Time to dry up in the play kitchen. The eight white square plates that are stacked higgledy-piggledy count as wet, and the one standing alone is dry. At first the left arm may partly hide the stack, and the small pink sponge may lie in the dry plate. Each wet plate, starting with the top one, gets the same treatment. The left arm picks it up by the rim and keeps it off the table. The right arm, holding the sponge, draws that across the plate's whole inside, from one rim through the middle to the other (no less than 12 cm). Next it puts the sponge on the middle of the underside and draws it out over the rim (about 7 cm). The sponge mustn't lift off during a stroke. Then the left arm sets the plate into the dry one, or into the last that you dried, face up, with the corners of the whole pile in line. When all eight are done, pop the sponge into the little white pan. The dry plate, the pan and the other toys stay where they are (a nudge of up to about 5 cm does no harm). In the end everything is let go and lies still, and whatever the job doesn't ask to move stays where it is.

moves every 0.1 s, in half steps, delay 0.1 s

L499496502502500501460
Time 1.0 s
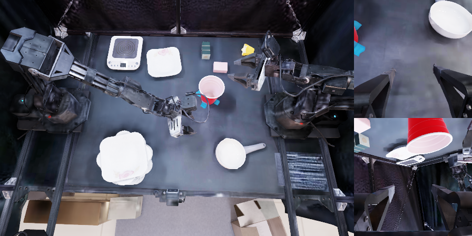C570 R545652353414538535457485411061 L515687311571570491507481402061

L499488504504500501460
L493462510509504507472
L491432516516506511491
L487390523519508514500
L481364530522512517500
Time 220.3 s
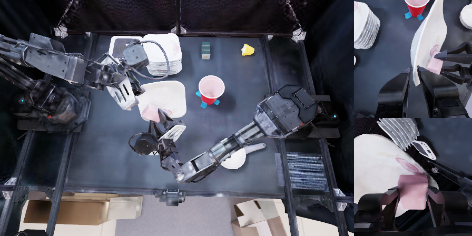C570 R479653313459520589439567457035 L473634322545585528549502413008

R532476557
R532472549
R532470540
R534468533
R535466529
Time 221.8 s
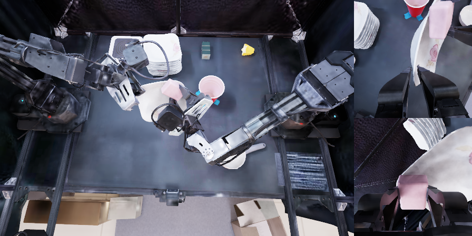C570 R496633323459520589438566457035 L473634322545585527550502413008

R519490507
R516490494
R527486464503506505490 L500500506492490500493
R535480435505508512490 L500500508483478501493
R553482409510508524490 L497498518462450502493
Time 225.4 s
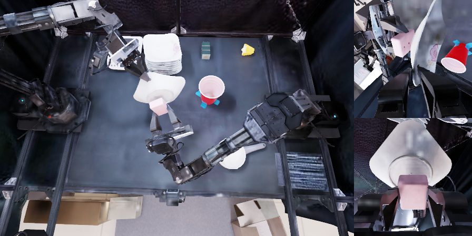C570 R484648315470483594408532476035 L477634330553564445507561579008

R500510537509496505490
R497508547
R497502541
R498496530
R505492518
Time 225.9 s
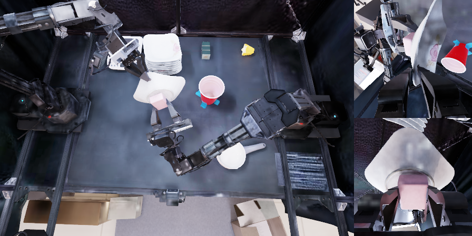C570 R483651322468479592408531475035 L477634330553564445507561579008

R513490512
R525484515
R534478518
R543476518
R547476518
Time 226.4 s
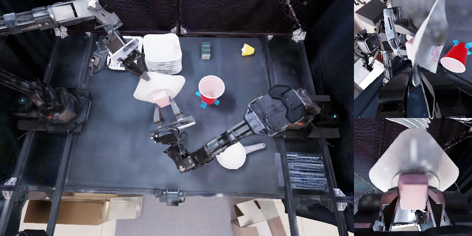C570 R486650324467478592408531474035 L477634331554564445507561579008

R548480516
R549480518 L499500496
R549482518 L499500496
R549482518 L499500496
R546482530 L499500496
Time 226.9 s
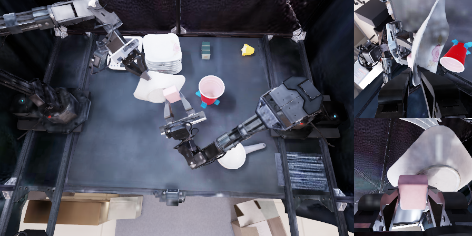C570 R495646326467478592408530474035 L477634331554564446507561579008

R544486544 L499500496
R542488556 L499500496
R540490563
R536490556
R534492547
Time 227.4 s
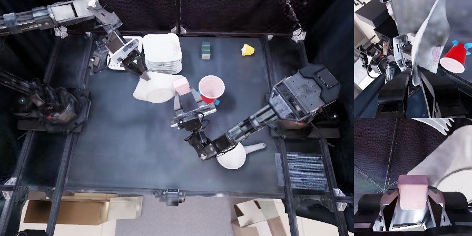C570 R502644333466479592408530473035 L476634331553565445506561579008

R524494532
R517496519
R513498491 L501496502
R511498468497504495490 L503494505503500497493
R501500438492504483490 L507484521515496492493
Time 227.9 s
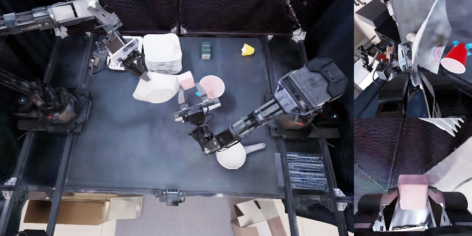C570 R506643336468479593408530475035 L476634330553564445507561579008

R487504409489502472490 L510474538524490488493
R476514381485498458490 L514464566540484482493
R471520367481494449490 L515462587551478481493
R474522364479488448490 L512472605561478484493
R480522365479486450490 L509480615566478486493
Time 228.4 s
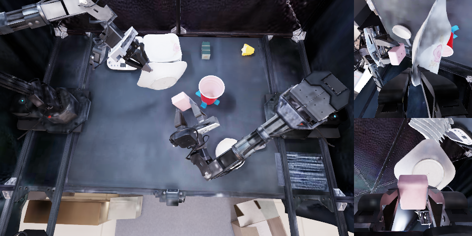C570 R502644315465497594420553472035 L478630339562570464506541591008

R488516397484486462490 L502496623574482490493
R493512423489488474490 L501504629577484493493
R497506460493494488490 L492524631582492503493
R499504481498498493490 L487536632585498510493
R501502490 L485550625591510518493
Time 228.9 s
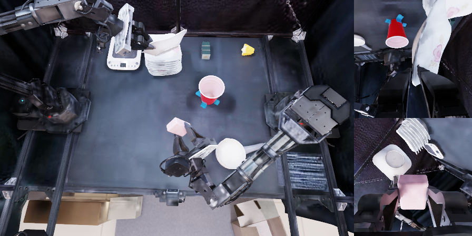C570 R499647298459514590436566461035 L479631362566574509499489599008

R500502492 L484562620595518525493
R502502492 L484580599595532533493
R502502492 L487590584592544541493
R502500494 L490582557576544538493
R502500494 L491572537561542534493
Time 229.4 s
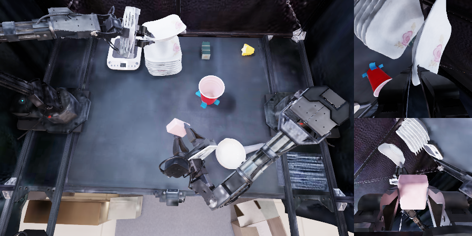C570 R499647297460515590437567461035 L476647381558569543526434571008

L493542523539528524493
L495522517523516515493
L496508513514508508493
L496504513511506505493
L496502513509504505493
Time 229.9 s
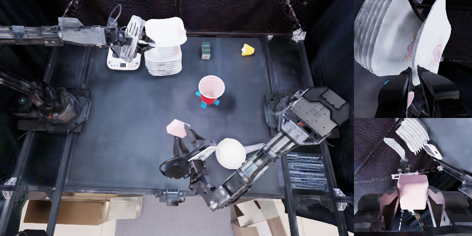C570 R500647297459515590437567460035 L476654383557567547543427553008

L496502513508504502493
L498500516508504502493
L497502512507502504493
L497502512
L497500510
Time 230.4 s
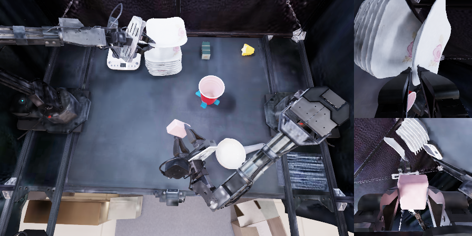C570 R500647297459515590437567461035 L476654384557567548546426549008

L496500505
hold
hold
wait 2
L495516495496502501493
L491530489493502502493
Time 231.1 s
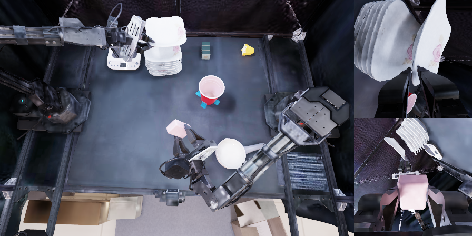C570 R500647297459515590437567460035 L475655384556567549546426549008

L489538487493504502493
L491528489
L494526492
L495526495499502504493
L497524495
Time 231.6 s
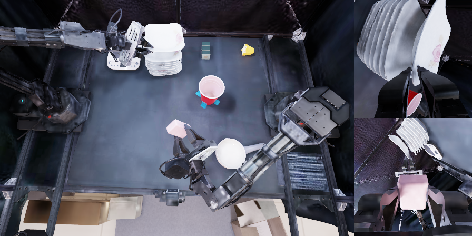C570 R500647297459515590437567460035 L474660383556569546547428551008

L497524495
L499520496
L499520496
L499520496
L499516496
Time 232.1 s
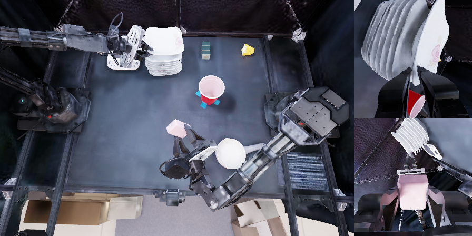C570 R500647297459515590437567460035 L473664382556569546547428551008

L499510496498502501514
L499506496498500501512
L499508498498500501509
L499508498
L499506498
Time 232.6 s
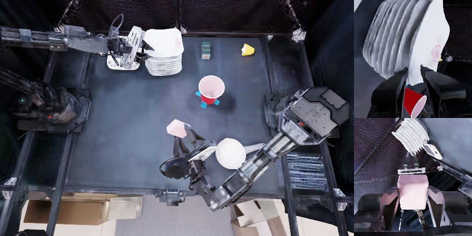C570 R500647297459515590437567460035 L473665382556569545548428551019

L499506498
L498504499
L498504499
hold
hold
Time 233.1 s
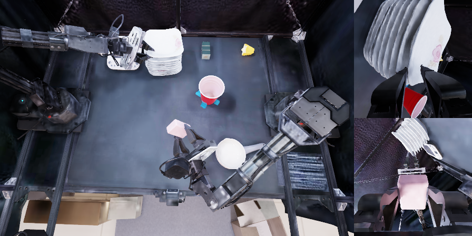C570 R500647297459515590437567460035 L473665382556570545548429552019

hold
R502504501495500503490 L499500498
R503508503491500504490 L497498495
R519532507471504513490 L491494487
R535550510453508518490 L484488477
R560572507430518526490 L476480466
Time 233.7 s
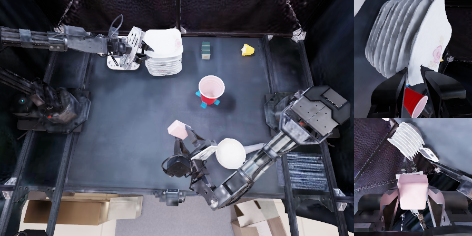C570 R501651297460523589433559455035 L472665382555570545548429552019

R578584504416526532490 L473478457
R596592492410540532490 L470470452
R609592483406550529490 L468462451502500499500
R620586472409564526490 L467444447
R625580463412572525490 L466436445503500497500
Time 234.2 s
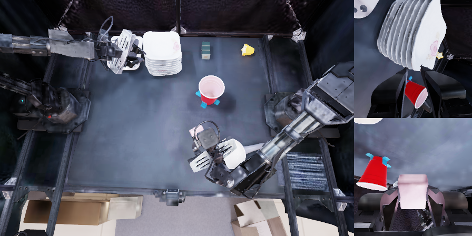C570 R519670295471567569410505457035 L465659373555570546548429551019

R629572458418582518490 L460432443
R628562453423586513490 L457436446501498498500
R607548460440574508490 L464452459
R587534466454562501490 L476460468
R555524480474536497490 L490472483
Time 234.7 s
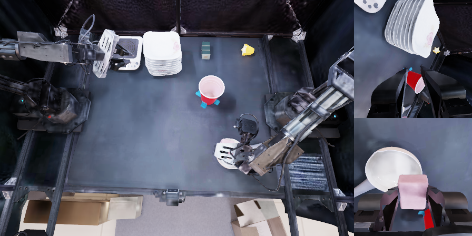C570 R543682286489594532404481523035 L456648363555569547548428550019

R535518493488518497490 L501482490
R520514502497508495490 L505488497
R513510504 L507488496
R513510506 L507488496
R511510505 L507488496
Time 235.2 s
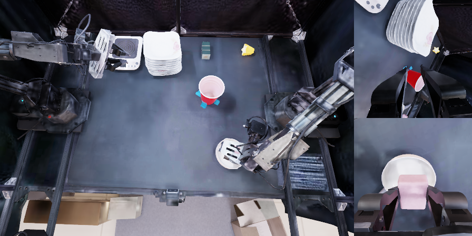C570 R548683283492597524408484536035 L455646362555569547548428551019

R511510505 L505492497
R509508505 L504496499
R505506504 L502496501
R503504503
hold
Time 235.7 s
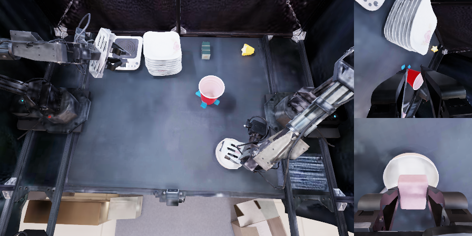C570 R549684284494597525408485536035 L456645361556569547547427551019

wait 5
R500520500
R500536500
R498538499
R499534502
R498528501
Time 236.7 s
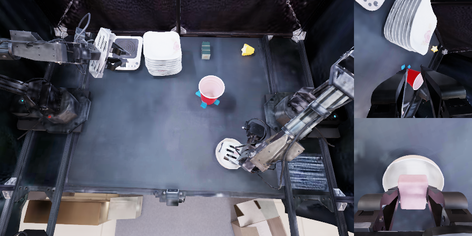C570 R549689284495597525408486536035 L456645361556569547547427551019

R498524501
R498520501
R498514501
R499514502
R498514501
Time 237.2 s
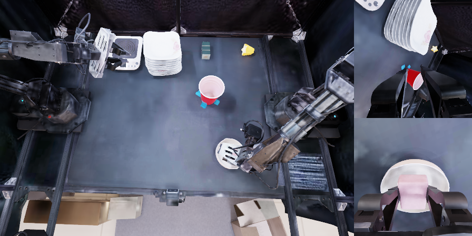C570 R549694284495597525408486536035 L456645361556569547547427551019

R498518501
R498514499
R499508502
hold
hold
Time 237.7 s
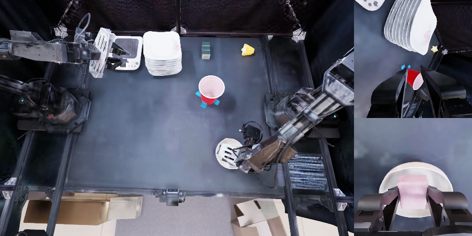C570 R549697284495597525408486536035 L456645361556569547547427551019

hold
R498500501500500500522
R498500501500500500522
R498498499500500500518
hold
hold
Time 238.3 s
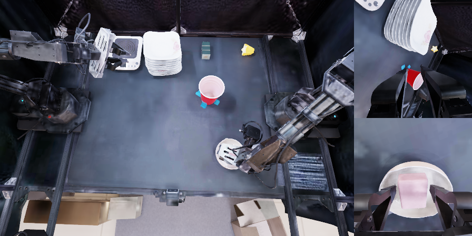C570 R549697284495597525408485536055 L456645361556569547547427551019

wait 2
R499494498
R499490498
R495466495
R490444493
R488414490499498504500
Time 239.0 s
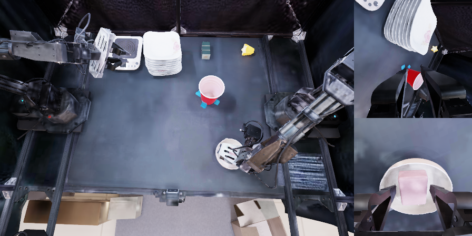C570 R549694285496596526408486536055 L456645361556569547547427551019

R488396490
R493390494
R499390496
R502410499
R503428497
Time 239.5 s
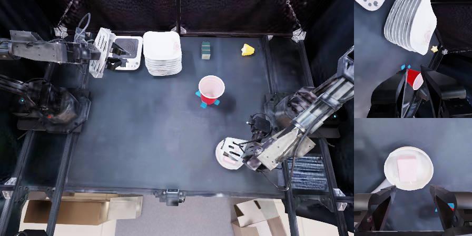C570 R549674284495596527408485536055 L456645361556569547547427551019

R501456496
R499474496
R498486493
R496488493
R496490493
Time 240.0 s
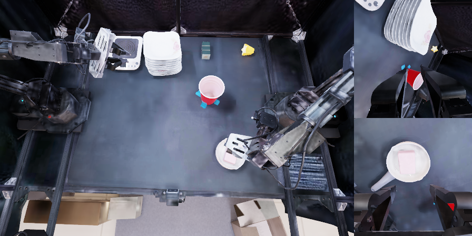C570 R549668285495596527408485536055 L456645361556569547547427551019

R496490493
R497494495
R499496496
R499498496
hold
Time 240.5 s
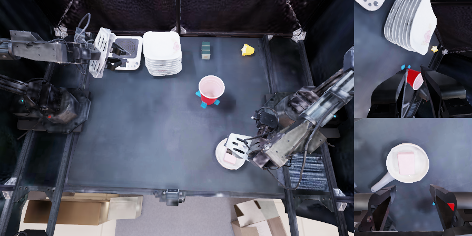C570 R549667284494596526408485536055 L456645361556569547547427551019

hold
hold
hold
hold
hold
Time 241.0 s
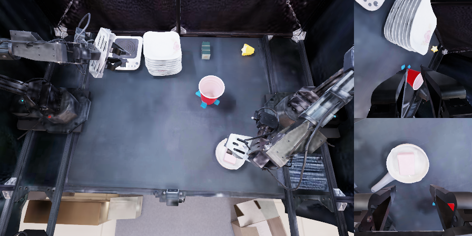C570 R549667284494596526408485536055 L456645361556569547547427551019

hold
hold
hold
hold
hold
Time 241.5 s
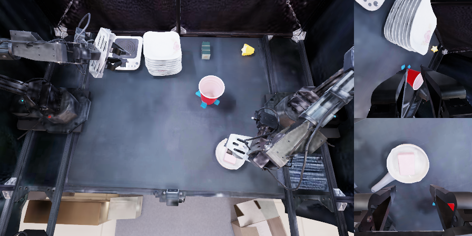C570 R549667284494596526408485536055 L456645361556569547547427551019

done
